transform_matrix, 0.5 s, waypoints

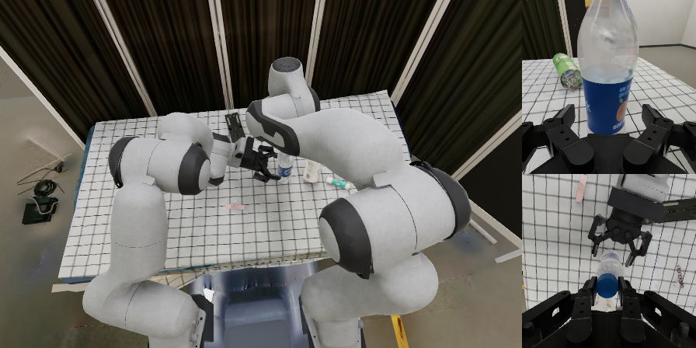R 481 -132 265, 0 -1 -100, 99 11 0, 27. L 491 -134 88, -20 -94 -29, -98 21 0, 85. Camera -109 -39 1114, 49 -2 -87, -7 -100 -2
right matrix: -0.108 0.994 0.000 0.481 0.994 0.108 -0.006 -0.132 -0.006 -0.001 -1.000 0.265; gripper: 0.027
left matrix: -0.055 -0.979 -0.198 0.491 -0.285 0.205 -0.936 -0.134 0.957 0.005 -0.290 0.088; gripper: 0.085

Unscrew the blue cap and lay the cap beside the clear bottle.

right matrix: 0.159 0.987 0.004 0.484 0.987 -0.159 -0.001 -0.048 0.000 0.004 -1.000 0.248; gripper: 0.000
left matrix: 0.060 -0.987 -0.148 0.480 -0.363 0.117 -0.924 -0.046 0.930 0.110 -0.351 0.124
